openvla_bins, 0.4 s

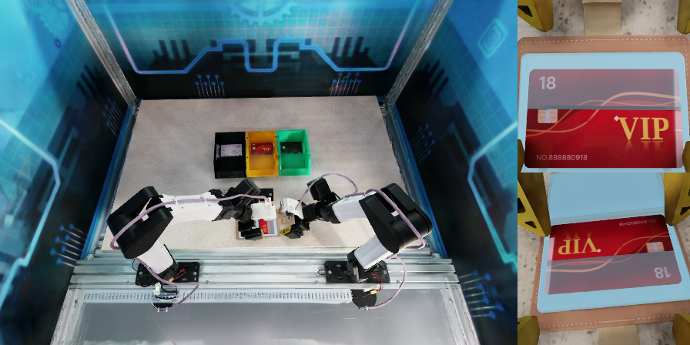R 82 174 968, -83 34 45, -3 -82 57, 71. L 3 173 965, 52 40 75, 6 86 -50, 84. Camera 942, -1 -50 -86

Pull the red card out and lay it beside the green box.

128 128 128 127 127 128 195 128 128 128 128 128 128 217
